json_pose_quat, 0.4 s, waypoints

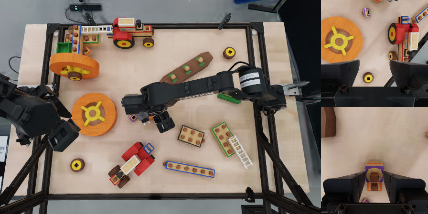R -34 -10 37, 0 2 -100, -91 -42 -1, 31. L -108 224 279, -12 -29 -95, -72 -63 28, 51. Camera -172 -22 805, 20 0 -98, -1 -100 0
{"right": {"position": [-0.034, -0.010, 0.037], "rotation": [0.007, -0.843, 0.537, 0.004], "gripper": 0.031}, "left": {"position": [-0.108, 0.224, 0.279], "rotation": [0.158, 0.903, -0.400, 0.003], "gripper": 0.051}}

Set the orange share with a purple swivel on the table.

{"right": {"position": [-0.034, -0.011, 0.029], "rotation": [0.014, -0.846, 0.533, 0.004], "gripper": 0.000}, "left": {"rotation": [0.157, 0.905, -0.396, 0.003], "gripper": 0.052}}
